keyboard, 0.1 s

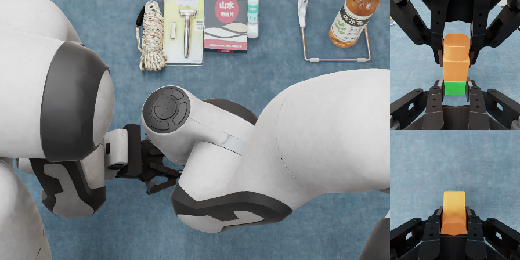R 8 939 246, 14 99 5, 6 4 -100, 29. L -22 976 245, 87 49 5, 5 0 -100, 29. Camera 1001, 0 95 31, 100 0 0

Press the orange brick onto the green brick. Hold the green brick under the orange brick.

R> r3 i1 x29 L> x29
